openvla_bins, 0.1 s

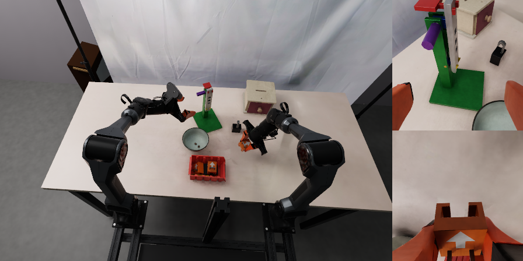R 224 63 975, -36 51 78, 41 84 -36, 39. L -41 -106 936, 73 -10 68, 52 72 -46, 90. Camera 943, 2 -54 -84

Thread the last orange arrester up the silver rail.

129 129 121 139 127 119 0 128 128 128 128 128 128 230
